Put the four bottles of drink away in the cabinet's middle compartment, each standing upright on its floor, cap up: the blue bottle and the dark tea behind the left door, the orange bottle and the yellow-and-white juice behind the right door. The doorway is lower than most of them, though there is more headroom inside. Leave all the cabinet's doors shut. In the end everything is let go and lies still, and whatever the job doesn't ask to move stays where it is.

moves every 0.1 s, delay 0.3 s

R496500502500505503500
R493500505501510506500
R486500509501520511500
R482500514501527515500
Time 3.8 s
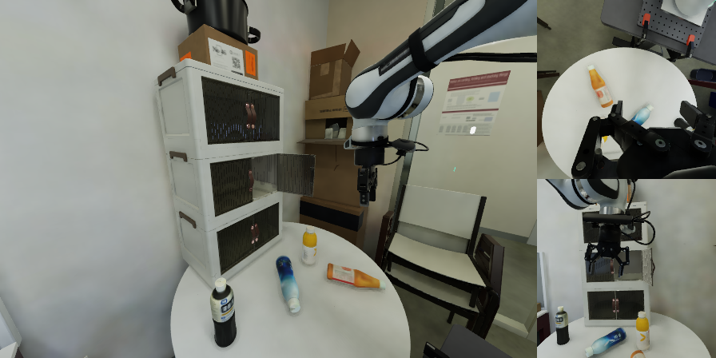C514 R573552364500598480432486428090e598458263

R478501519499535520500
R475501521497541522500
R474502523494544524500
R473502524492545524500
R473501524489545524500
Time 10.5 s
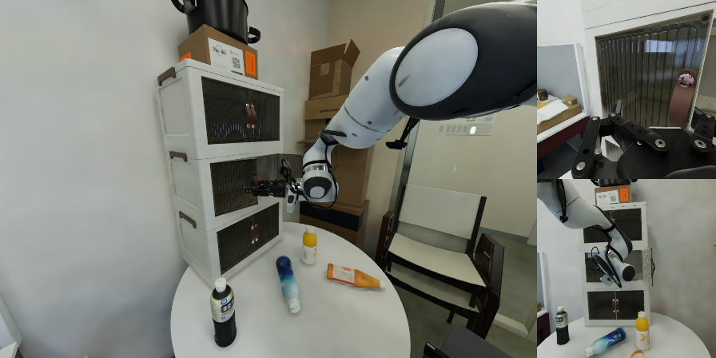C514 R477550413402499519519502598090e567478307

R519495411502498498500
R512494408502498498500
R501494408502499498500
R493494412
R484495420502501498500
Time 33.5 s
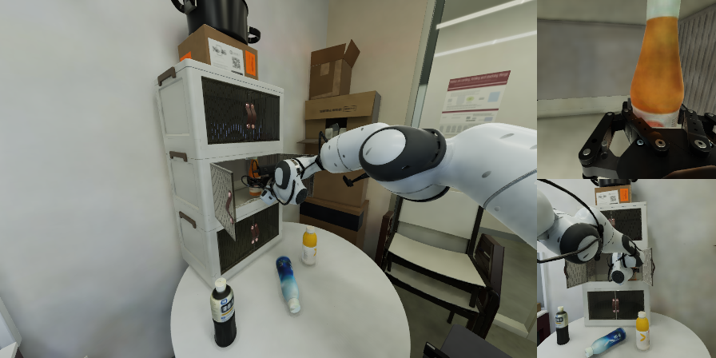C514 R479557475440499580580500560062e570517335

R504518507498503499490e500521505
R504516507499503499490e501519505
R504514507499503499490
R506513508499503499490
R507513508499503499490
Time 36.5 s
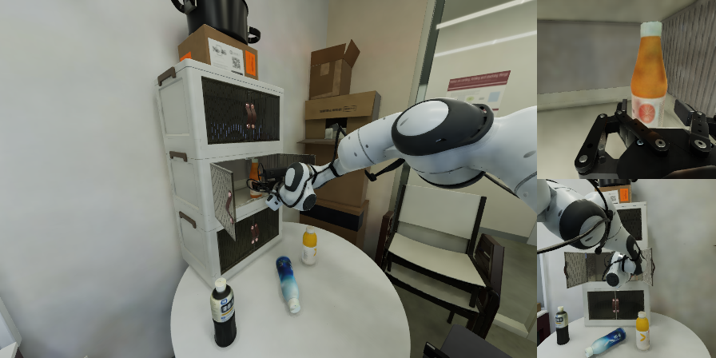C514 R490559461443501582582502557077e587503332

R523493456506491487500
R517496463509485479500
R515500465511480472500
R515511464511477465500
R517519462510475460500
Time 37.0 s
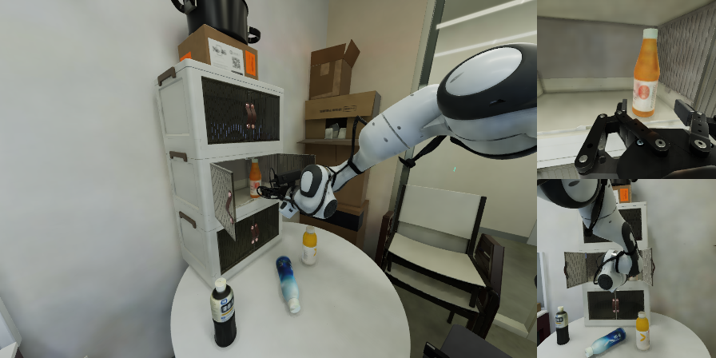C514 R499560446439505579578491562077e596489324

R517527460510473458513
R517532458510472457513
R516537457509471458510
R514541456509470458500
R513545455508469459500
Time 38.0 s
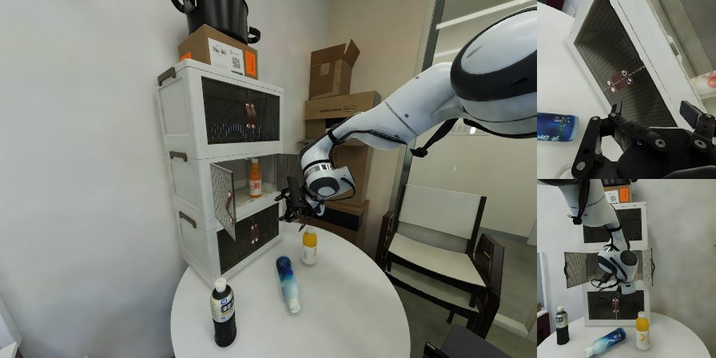C514 R508587425430562536479434572089e590482318

R519548449502462463500
R521548449500462463500
R522546450499463465500
R523544453498465466500
R522540458498469470500
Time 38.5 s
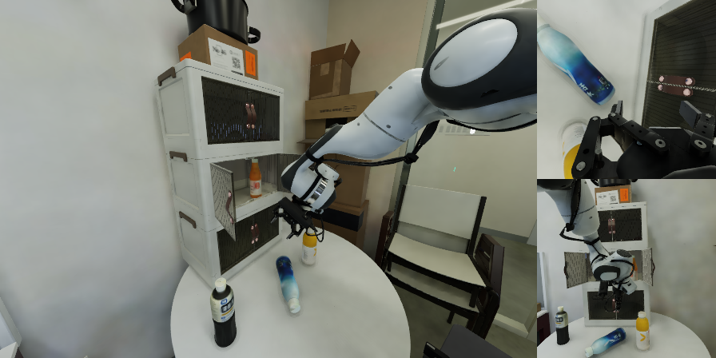C514 R511607412455588515422453541089e579483317

R522538463497473472500
R520532469497478476500
R519527475497482479500
R517519481497487483500
R516514486498490486500
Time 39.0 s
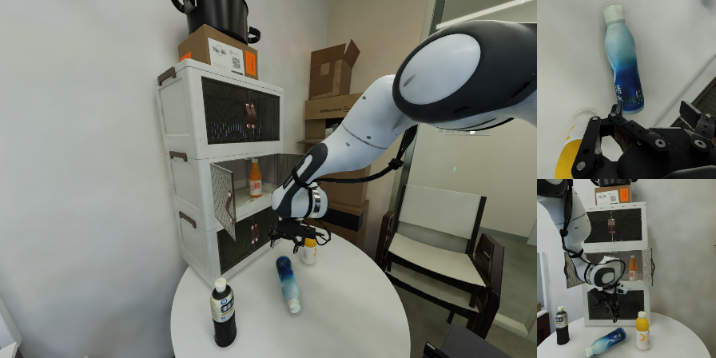C514 R515621399484599504401484504089e568485315

R515508491498495490500
R514504493498498493500
R514502494497500494500
R513501495497501495500
R512501494497501495500
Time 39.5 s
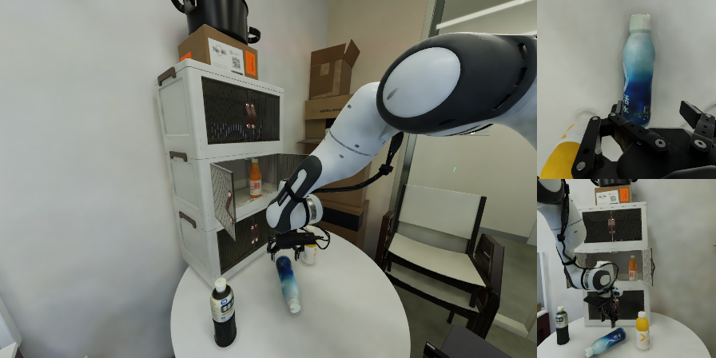C514 R516626395495600503401496490089e563486315

R512501494497500495500
R510501495498501496500
R506500497499501497500
R503499498
R500499498
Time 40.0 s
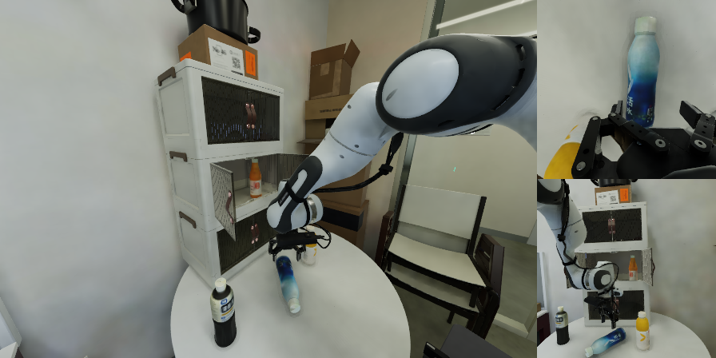C514 R519627394499600501400499490089e563487315

hold
hold
hold
hold
hold
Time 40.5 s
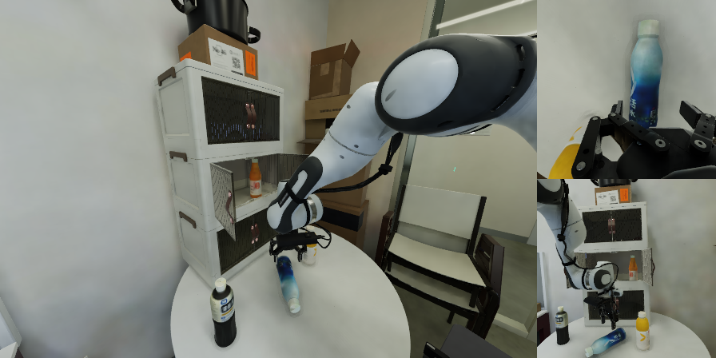C514 R519627394500600500400500491089e562487315

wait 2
R500508499
R499517498
R498530496
R496541495
R495549498
R495552501
R495549504
R495546507
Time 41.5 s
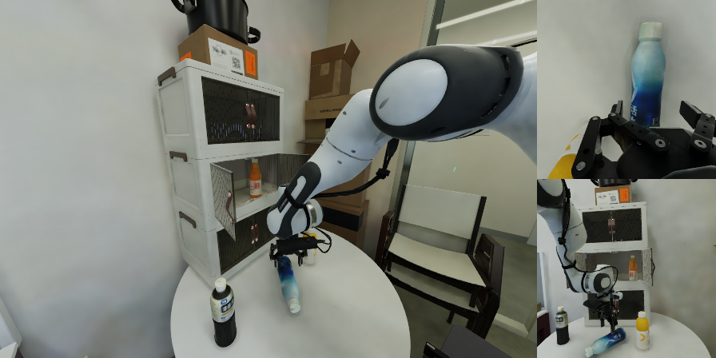C514 R520634391501600499400501490089e561490317

R495537508
R494530508
R494520507
R494512507
R494508506
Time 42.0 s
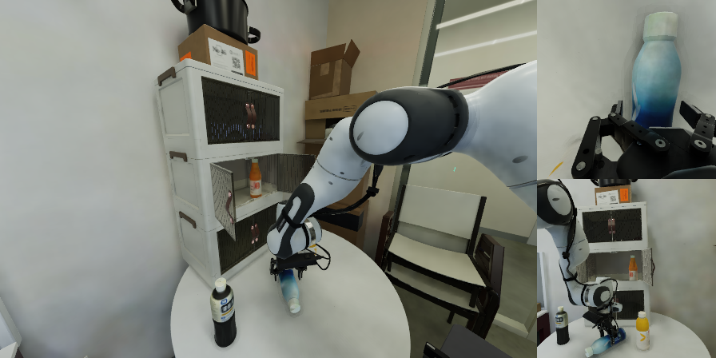C514 R520648391502600499401502490089e557498321

R495506505
R496506504
R496507504
R497506503
R497505502
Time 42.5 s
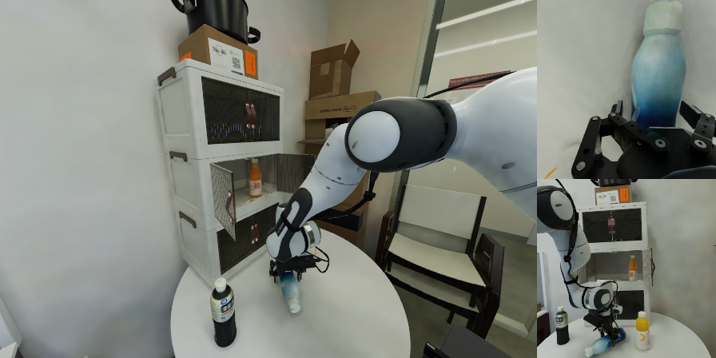C514 R519650392502600499400502490089e557501322

R498503502
hold
hold
hold
hold
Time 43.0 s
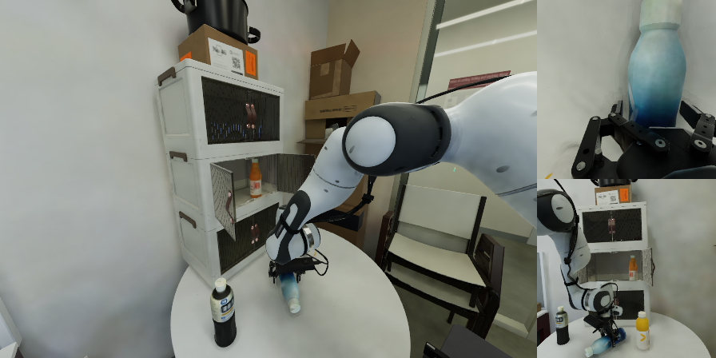C514 R518652392500600500400500492089e556502323

hold
R501499498
R501499498
R501499498
R501499498
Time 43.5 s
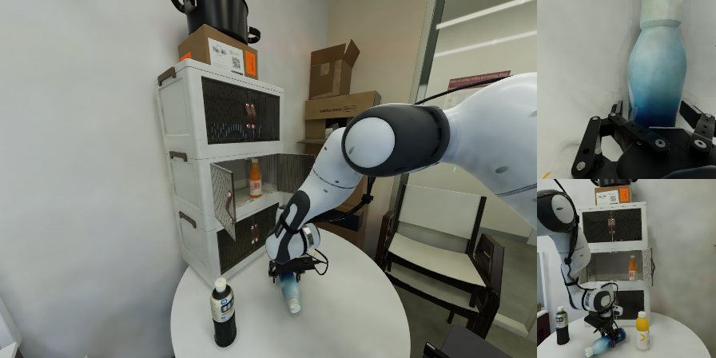C514 R518652392500600500400500491089e556502323

R501499498
R501499498
R501499498
R501499498
R501499498
R501499498
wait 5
R500498500500499500460
R500498500500499500460
R500499500500499500460
R500499500500499500460
R500500499500500500460
R500500499500500500460
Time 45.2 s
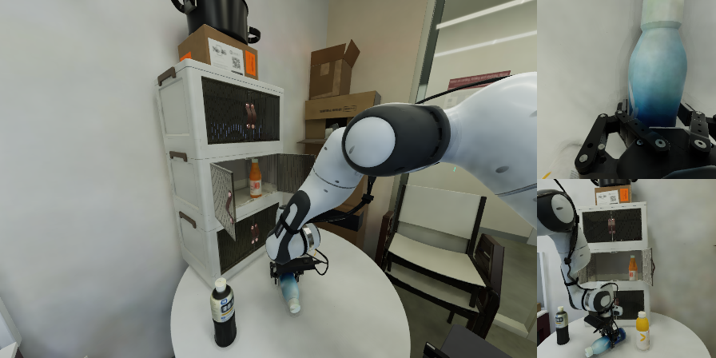C514 R519651392500600501400500490066e556502323

R500500499500500500460
R500500499500500500460
hold
hold
hold
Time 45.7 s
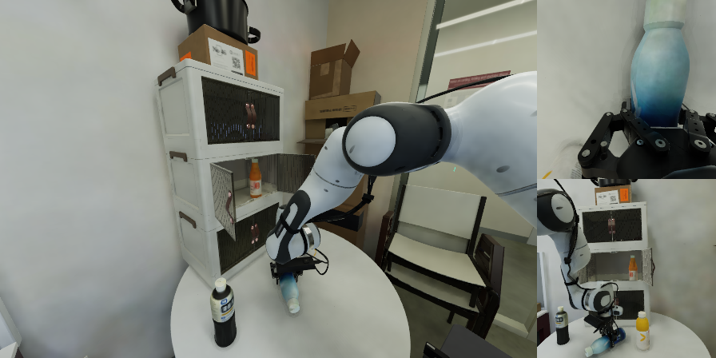C514 R519651392500600500400500490064e556501322

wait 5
R499489500
R499479501
R499472501499505502490
R498466503499511504490
R497460504497521508490
R497457504496530510490
R495451506494539514490
R493447507493545516490
R489444509491548518490
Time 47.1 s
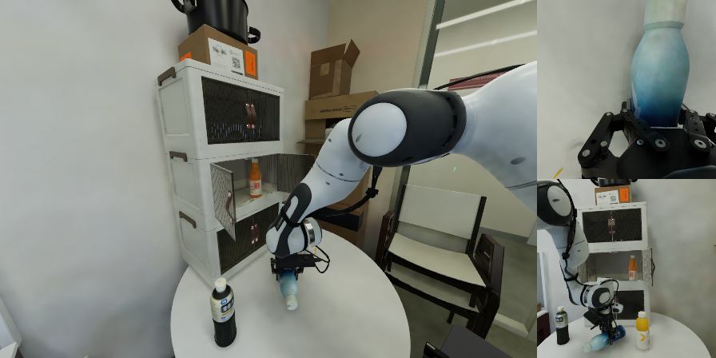C514 R518644392495600500400495505064e559496320

R486442510490549520490
R483441511489549521490
R482440512488549522490
R480440514486548523490
R480439515485547524490
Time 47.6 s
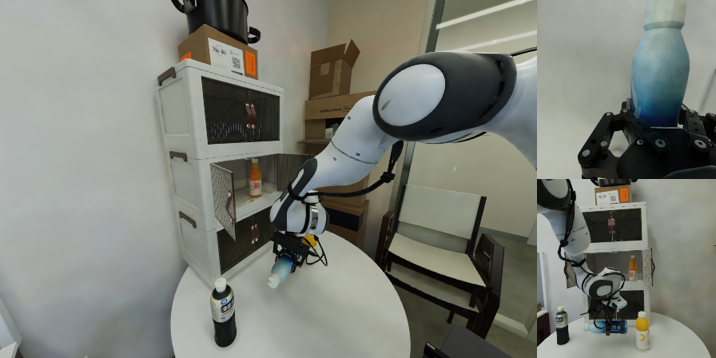C514 R515629395472596500423478559064e566488317

R479439516483546525490
R478438517482545526490
R477437518480544528490
R476435518479542530490
R475434519478540532490
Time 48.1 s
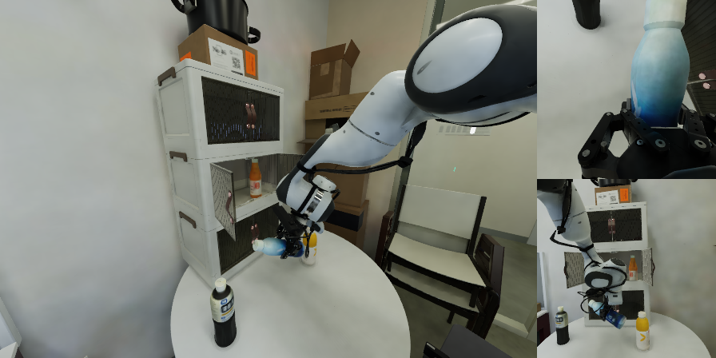C514 R508612399448585508476476594064e573481314

R475432520477539533490
R474431521476537535490
R474429521475535537490
R473427522474533539490
R474426523474531540490
